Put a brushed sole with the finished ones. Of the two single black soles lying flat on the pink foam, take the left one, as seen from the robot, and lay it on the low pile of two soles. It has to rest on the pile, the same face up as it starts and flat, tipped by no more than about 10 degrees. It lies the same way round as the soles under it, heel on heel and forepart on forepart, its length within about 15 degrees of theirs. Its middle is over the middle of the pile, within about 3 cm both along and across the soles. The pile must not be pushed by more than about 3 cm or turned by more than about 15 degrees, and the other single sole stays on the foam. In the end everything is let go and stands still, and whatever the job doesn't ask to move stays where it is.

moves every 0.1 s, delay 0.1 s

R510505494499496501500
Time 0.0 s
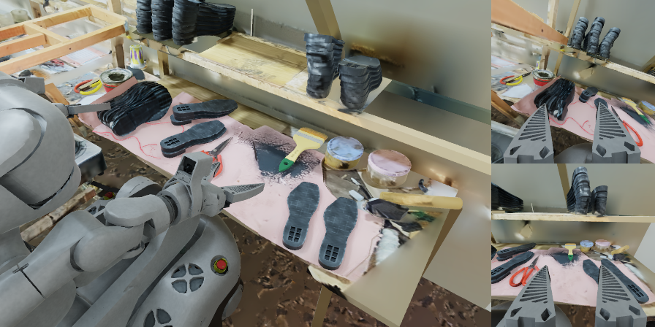C542 R497652410556538574580498440118e385611293 L387652490552538577585471457119e308610346

R520509488497492501500
R534519480495485502488
R543526476494480503488
R548533475494478504485
R548536477493477503492
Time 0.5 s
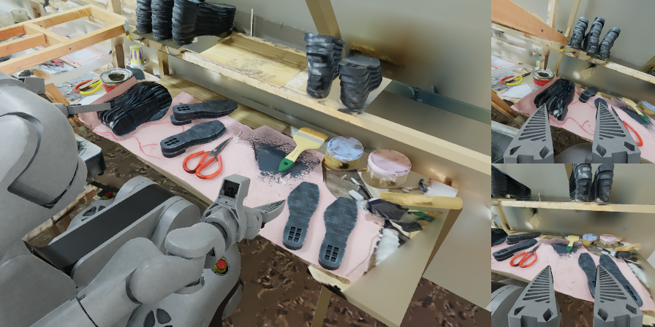C542 R511662399536546581592497461104e405625290 L387652490552538577585471457119e308610346

R543535480494479502489
R537532484495481502494
R528525488496486501494
R521518492497490499500
R510509498498495499500
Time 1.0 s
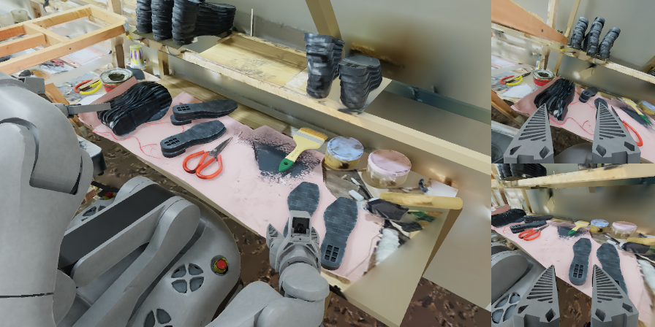C542 R527679389507555583600500491089e441629287 L387652490552538577585471457119e308610346

R505502500e508496498
Re503496497
hold
hold
hold
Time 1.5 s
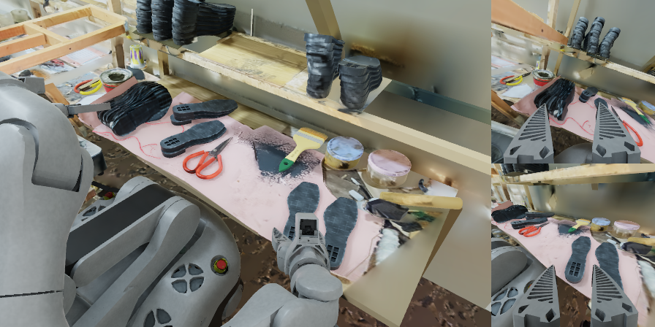C542 R529680389506556582600499494089e445629288 L387652490552538577585471457119e308610346

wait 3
R500511506
R500522512
R503523512
R505520511
R504513507
R504507504
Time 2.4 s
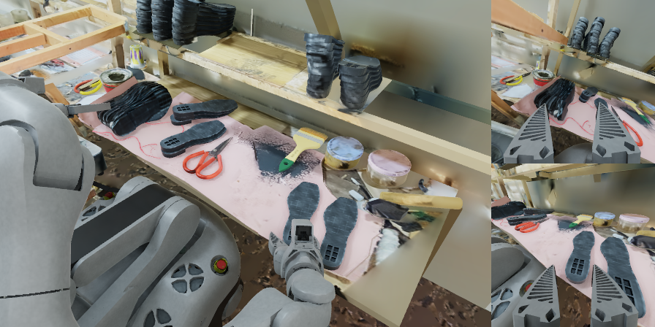C542 R528690393505556583600500494089e446631290 L387652490552538577585471457119e308610346

R503503502500500499460
R503501501500500499460
R502500500500500500460
R501500500500500500460
R501500500500500500460
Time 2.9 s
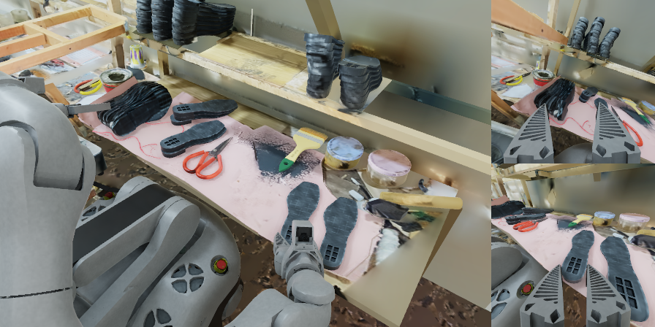C542 R529691394505556583600500494059e446632291 L387652490552538577585471457119e308610346

R501500500500500499460
hold
hold
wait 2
R501495500
R501489500
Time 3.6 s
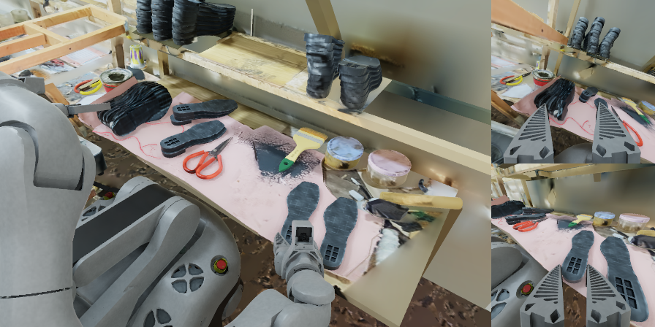C542 R529691394505556583600500494059e446632291 L387652490552538577585471457119e308610346

R500481501
R497477502
R496485502
R497495500
hold
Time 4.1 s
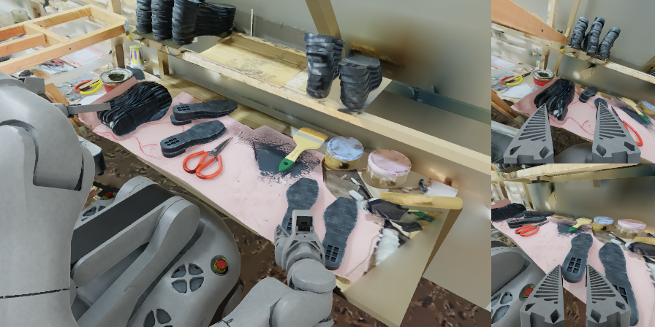C542 R529684394506556583600499494058e446631290 L387652490552538577585471457119e308610346

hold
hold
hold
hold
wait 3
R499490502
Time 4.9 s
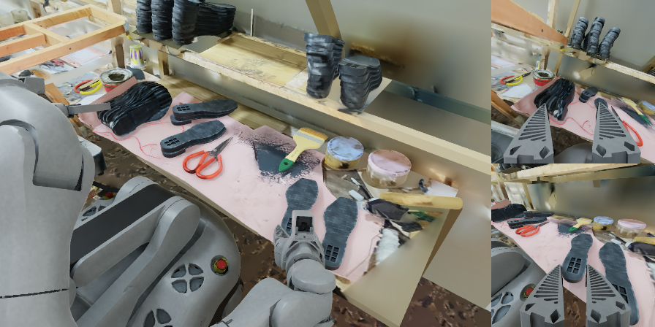C542 R529684394506556583600499494058e446630289 L387652490552538577585471457119e308610346

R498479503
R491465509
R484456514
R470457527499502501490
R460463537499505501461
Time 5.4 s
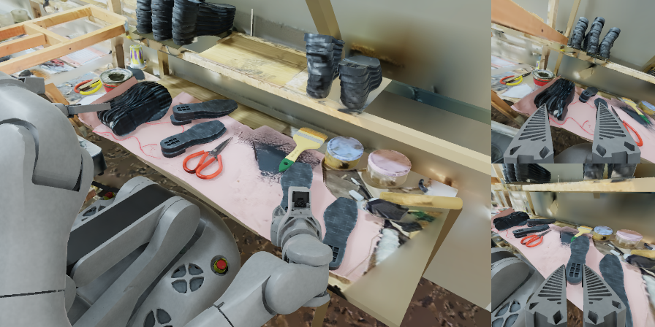C542 R525668400507555583600499493027e446628288 L387652490552538577585471457119e308610346

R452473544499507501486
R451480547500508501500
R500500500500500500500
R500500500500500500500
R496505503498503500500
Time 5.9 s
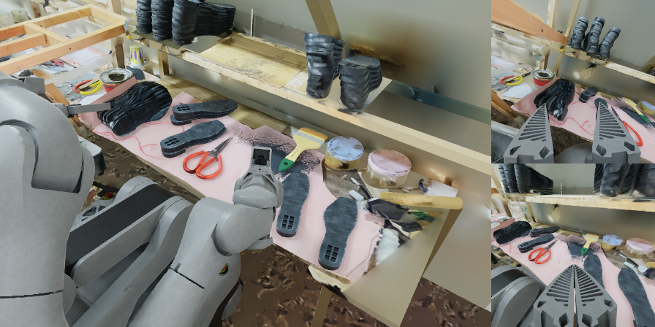C542 R511658413512556582599501485000e443632290 L387652490552538577585471457119e308610346

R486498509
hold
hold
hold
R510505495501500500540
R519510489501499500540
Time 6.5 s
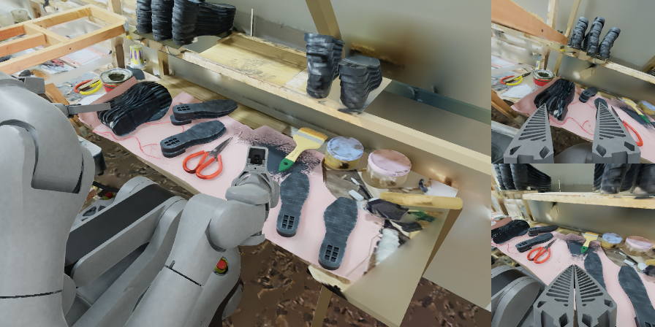C542 R509659415513556582599501484006e442632290 L387652490552538577585471457119e308610346

R530523479501499499540
R537532474501500498540
R531539475501500499540
R526540478501499500528
R518533484501499500512
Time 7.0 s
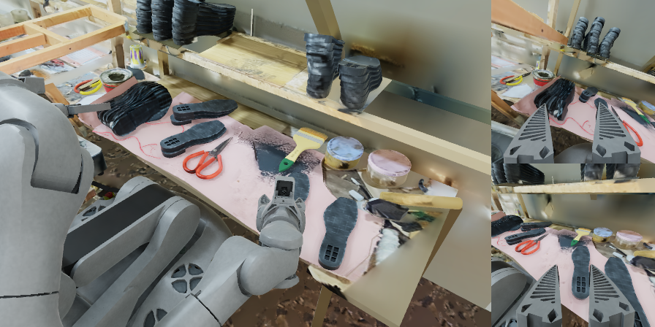C542 R523672405513554583599500485079e441631289 L387652490552538577585471457119e308610346

R513524490501499499505
R505512496
R502504499
hold
hold
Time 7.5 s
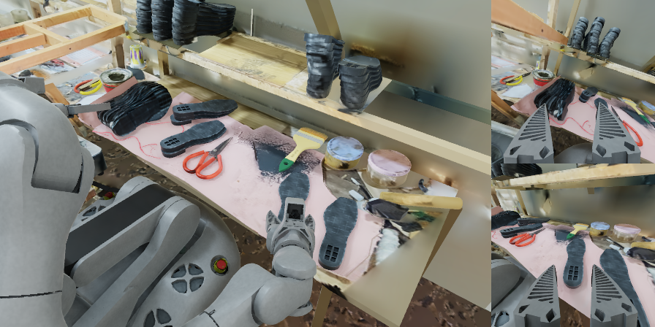C542 R527680401512553584599500486086e441632290 L387652490552538577585471457119e308610346

hold
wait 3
R500508504
R500516508
R503519510
R504519510
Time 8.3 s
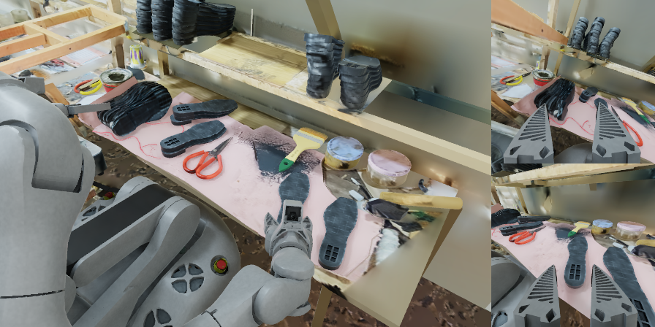C542 R526684403511553584599500487086e442633291 L387652490552538577585471457119e308610346

R504515507
R504510505
R503507503
R503505502
R503502501500501500460
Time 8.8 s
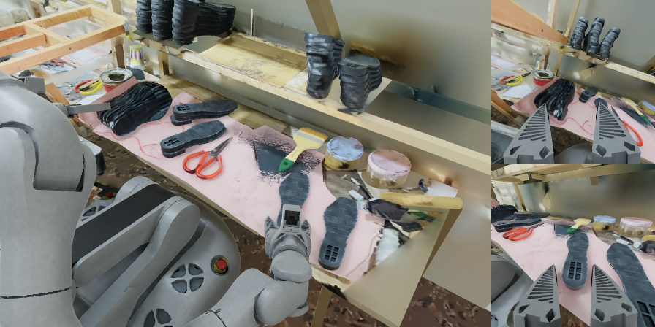C542 R527691406512553584599500486086e442635294 L387652490552538577585471457119e308610346

R502500500500501500460
R501500500500501500460
R501500500500501500460
R501500499500500500460
R500500499500500500460
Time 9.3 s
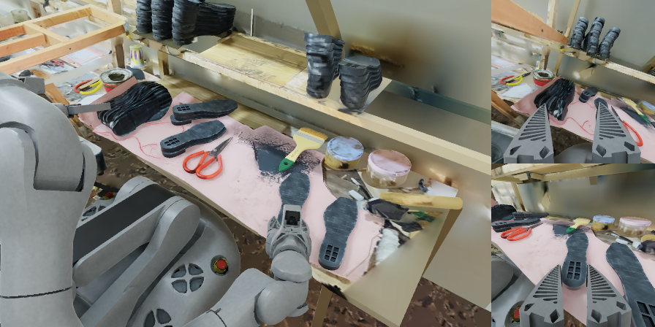C542 R528691406512553584599500486062e442635295 L387652490552538577585471457119e308610346

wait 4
R500495500
R500490500
R500484500
R500479500
R499486500
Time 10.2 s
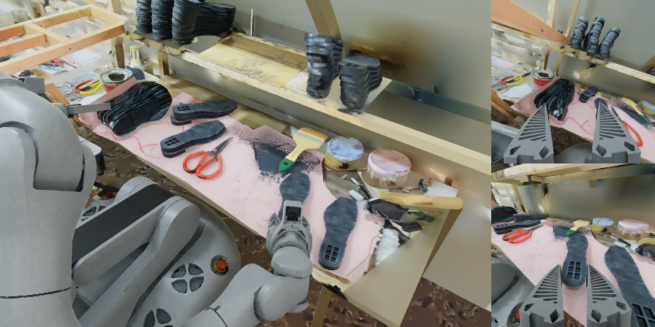C542 R528686406513553584599499485062e443635294 L387652490552538577585471457119e308610346

R498496500
hold
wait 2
R498491501
R498482502
R494469505
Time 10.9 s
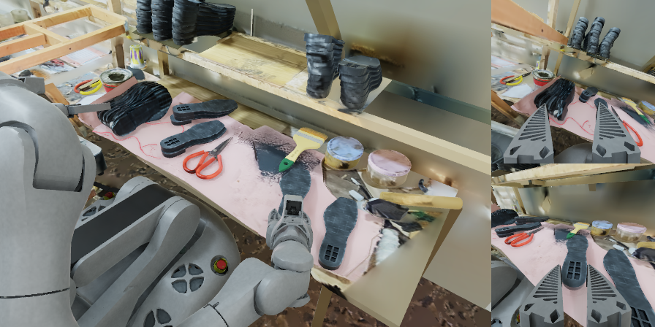C542 R527682406513553584599500485062e443634293 L387652490552538577585471457119e308610346

R491461508
R481457517499502500490
R473457525499504500490
R463464533500505500490
R461471538500506500490
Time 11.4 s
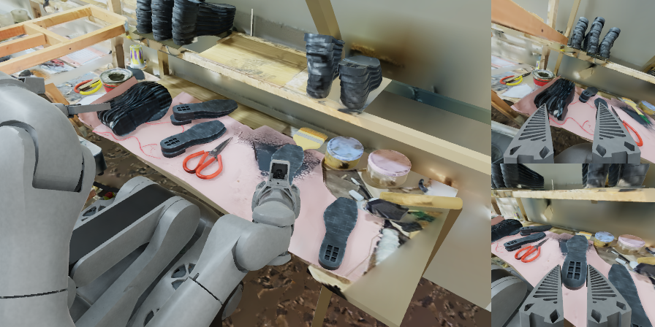C542 R519663415516554583598500482062e444634293 L387652490552538577585471457119e308610346

R456479542500506501490
R457483544501507500490
R457486545501507500490
R458486545501507500490e494526555
R460488546502507500490e503516544
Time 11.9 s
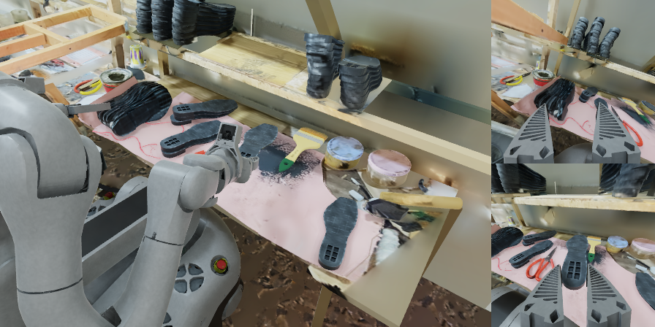C542 R496657435524555580596502471061e439646311 L387652490552538577585471457119e308610346

R458493547501508499490e502514544
R451498550500508499490e493514550
R447500554500509499490e476513558
R444502557500509500490e461509559
R445501557501509500490e448503555
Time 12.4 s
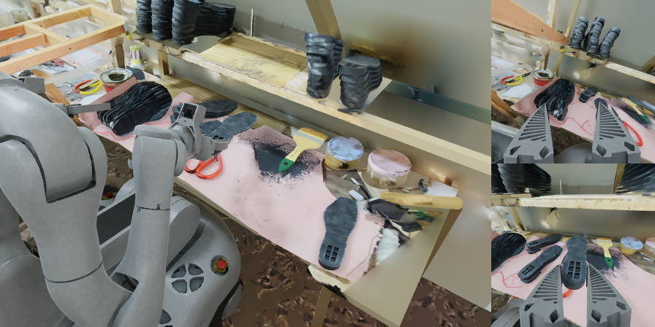C542 R476658455532556577592502461061e434651329 L387652490552538577585471457119e308610346

R455503552501509500490
R458508546501508501490
R462516542501508501490
R462521540501507502490
R471526532500506501490
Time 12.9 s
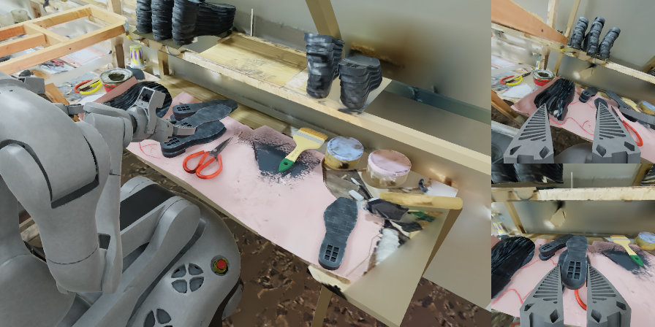C542 R453665479541556572586502449061e414649346 L387652490552538577585471457119e308610346

R478527525500504500490
R488524516e490496502
R494519509e494498498
R496512503
R499504501
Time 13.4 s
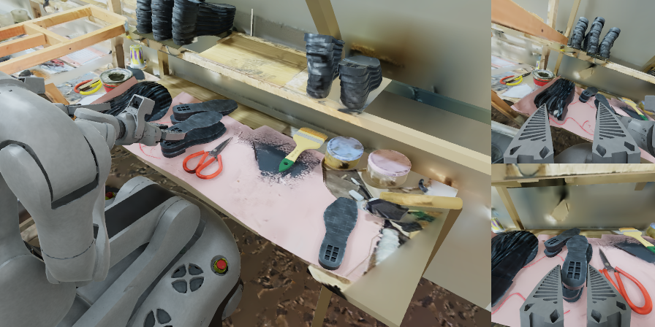C542 R445677488544557570583503445061e409647349 L387652490552538577585471457119e308610346

hold
hold
hold
hold
hold
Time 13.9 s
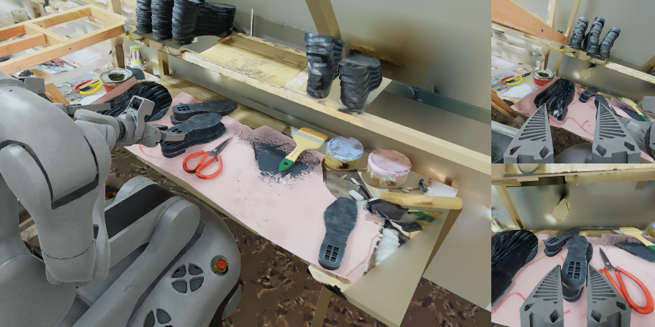C542 R444677488545556570583502445061e409647349 L387652490552538577585471457119e308610346

hold
R500504500501501500490
R500509500500502500490
R500512499
R500511499
R500509499
R500508499
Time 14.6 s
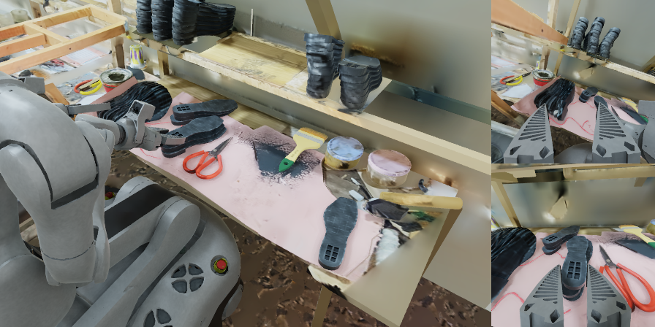C542 R445681488546556569582502443061e409647348 L387652490552538577585471457119e308610346

R500504500
R500502500
hold
hold
R500501499500500500531
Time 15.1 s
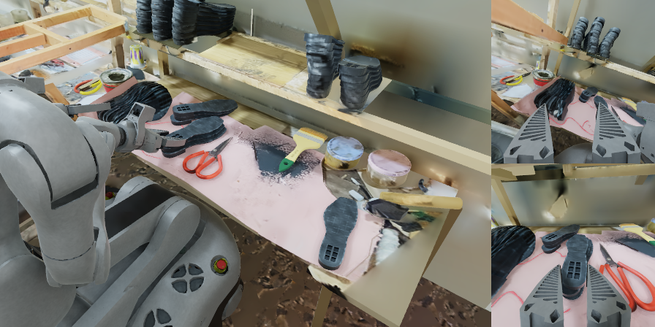C542 R445683488546556569582502443061e409648348 L387652490552538577585471457119e308610346

R500501499500500500531
R500501500500500500529
R500500500500500500507
hold
hold
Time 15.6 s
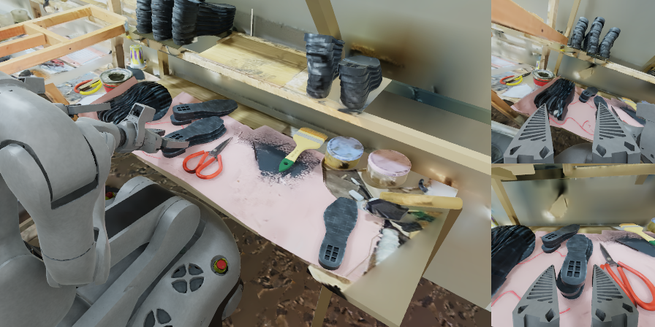C542 R445683488546556569582502443090e409648347 L387652490552538577585471457119e308610346

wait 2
R500491499500499500509
R500491499500499500509e499500500 Le500500500
R501488497500499500505e499499500
R504481491500497501515
R508473486500495501515
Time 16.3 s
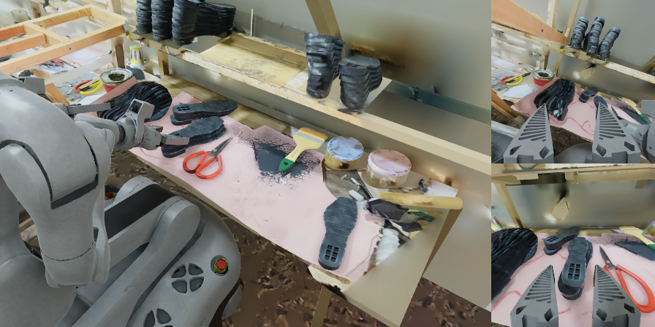C542 R445678487544556570584502445101e409648347 L387652490552538577585471457119e308610346

R509479485500495500516
R508487486500496500509e491497490
R504496491499497500505e488496494
R499502495
hold
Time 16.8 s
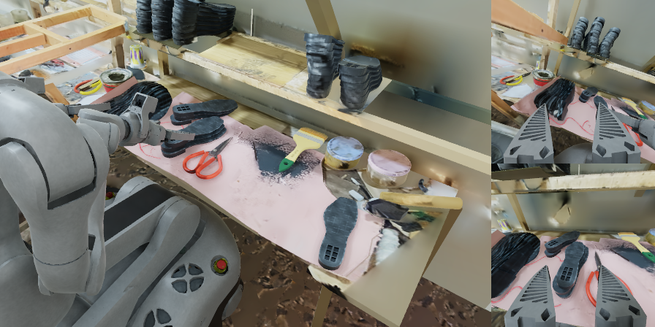C542 R447670482539556573587502451118e408647344 L387652490552538577585471457119e308610346

R503501500
R503501500
R502500500
hold
hold
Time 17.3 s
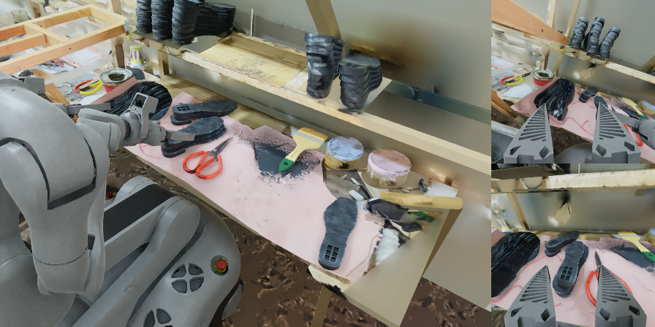C542 R447670482539556573587502451118e407647344 L387652490552538577585471457119e308610346

hold
hold
hold
hold
hold
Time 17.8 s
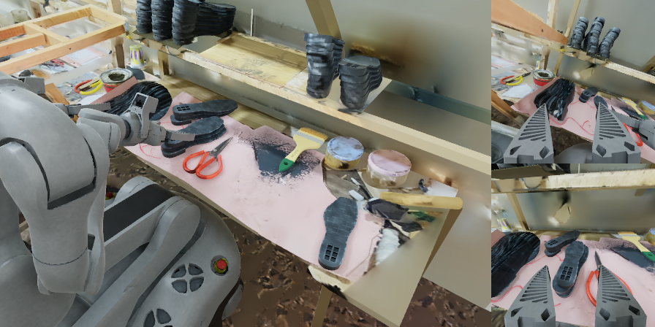C542 R448670481539556573587502451118e407647344 L387652490552538577585471457119e308610346

hold
hold
hold
hold
hold
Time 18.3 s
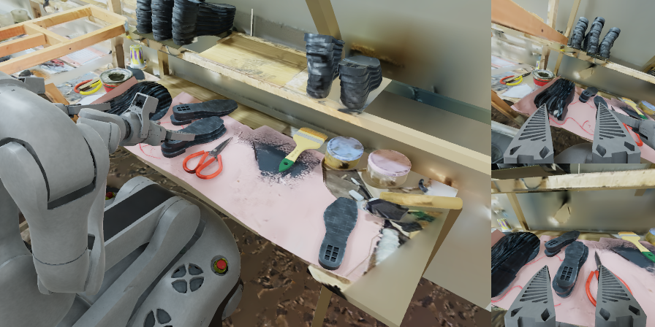C542 R448670482539556573587502451118e407647344 L387652490552538577585471457119e308610346

done
